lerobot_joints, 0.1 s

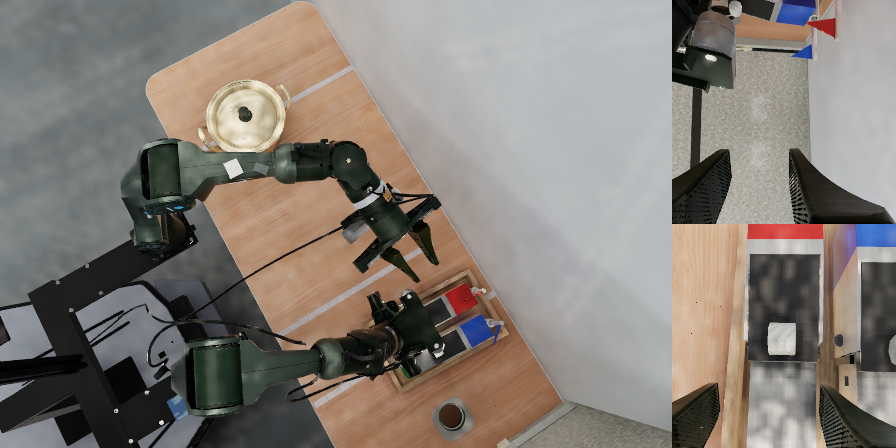R joints -25 94 -48 19 27 -38, 336 -261 63, 43 0 -90, -2 -100 -1, 60. L joints -23 107 -92 -69 56 -93, 383 -182 275, 18 -89 -41, 98 20 1, 35. Camera 213 -201 1102, 10 18 -98, 87 -49 0
{"right_j1.pos": -24.8, "right_j2.pos": 94.3, "right_j3.pos": -48.2, "right_j4.pos": 19.0, "right_j5.pos": 26.7, "right_j6.pos": -37.8, "right_grip.pos": 60, "left_j1.pos": -23.2, "left_j2.pos": 107.5, "left_j3.pos": -91.7, "left_j4.pos": -68.9, "left_j5.pos": 55.5, "left_j6.pos": -93.4, "left_grip.pos": 35}

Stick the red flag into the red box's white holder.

{"right_j1.pos": -25.3, "right_j2.pos": 91.1, "right_j3.pos": -50.9, "right_j4.pos": 16.0, "right_j5.pos": 31.6, "right_j6.pos": -34.4, "right_grip.pos": 61, "left_j1.pos": -18.8, "left_j2.pos": 105.9, "left_j3.pos": -89.9, "left_j4.pos": -69.0, "left_j5.pos": 55.2, "left_j6.pos": -93.2, "left_grip.pos": 36}
